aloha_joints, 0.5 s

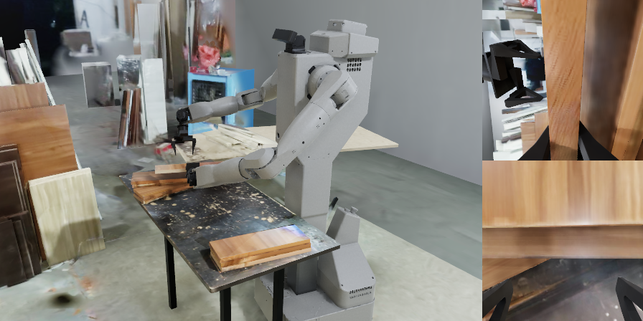R joints -3 -62 10 86 -5 -6 77, 504 -469 155, 10 51 -85, 98 -18 1, 89. L joints 50 10 -89 -62 -53 -37 -21, 506 -292 124, -15 -98 -15, 3 15 -99, 17. Camera 965 1701 912, -32 -88 -34, -94 34 0
[0.876, 0.183, -1.547, -1.076, -0.919, -0.646, -0.362, 0.19, -0.050, -1.086, 0.177, 1.505, -0.093, -0.097, 1.336, 0.99]

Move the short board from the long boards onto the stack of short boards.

[0.897, 0.189, -1.555, -1.102, -0.892, -0.637, -0.373, 0.00, -0.062, -1.092, 0.177, 1.498, -0.098, -0.101, 1.348, 0.99]
